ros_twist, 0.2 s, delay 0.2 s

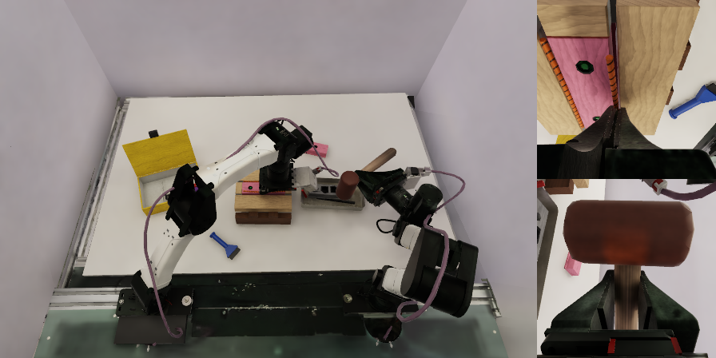R 299 -264 167, 84 54 -8, 8 3 100, 25. L 291 4 108, 0 1 -100, -100 2 0, 3. Camera -177 -4 944, 52 0 -85, -1 -100 0

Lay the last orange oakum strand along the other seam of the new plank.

right_twist: {linear: {x: 0.000, y: 0.000, z: 0.000}, angular: {x: 0.00, y: 0.00, z: 0.00}}
right_gripper: {position: 0.001}
left_twist: {linear: {x: 0.000, y: 0.000, z: 0.000}, angular: {x: 0.00, y: 0.00, z: 0.00}}
left_gripper: {position: 0.000}
